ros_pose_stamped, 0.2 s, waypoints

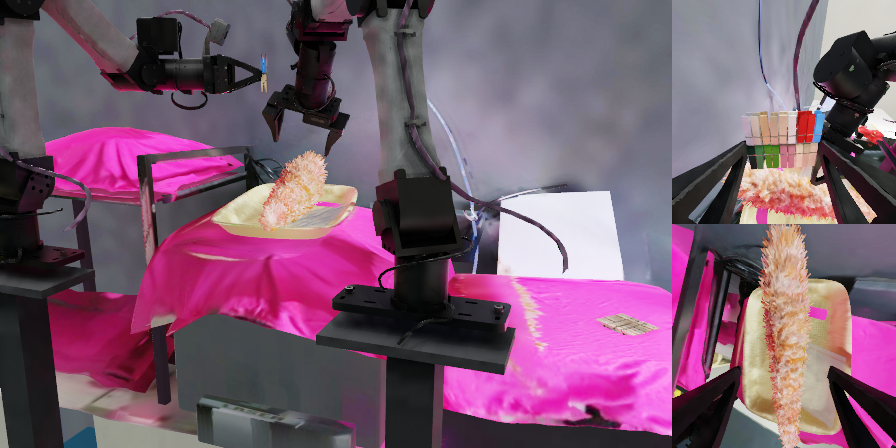R 356 1 468, 36 33 -87, 23 -94 -26, 89. L 385 105 586, 39 -92 0, -92 -39 2, 72. Camera -684 -475 591, 90 36 -23, 37 -93 0
right_pose: {position: {x: 0.3562, y: 0.0010, z: 0.4683}, orientation: {x: -0.964, y: -0.090, z: -0.200, w: 0.152}}
right_gripper: {position: 0.0892}
left_pose: {position: {x: 0.3851, y: 0.1052, z: 0.5864}, orientation: {x: 0.593, y: -0.386, z: 0.586, w: 0.395}}
left_gripper: {position: 0.0723}

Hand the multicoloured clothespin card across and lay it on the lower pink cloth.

right_pose: {position: {x: 0.3545, y: -0.0005, z: 0.4947}, orientation: {x: -0.942, y: -0.079, z: -0.167, w: 0.279}}
right_gripper: {position: 0.0896}
left_pose: {position: {x: 0.3851, y: 0.1052, z: 0.5866}, orientation: {x: 0.593, y: -0.386, z: 0.586, w: 0.395}}
left_gripper: {position: 0.0660}
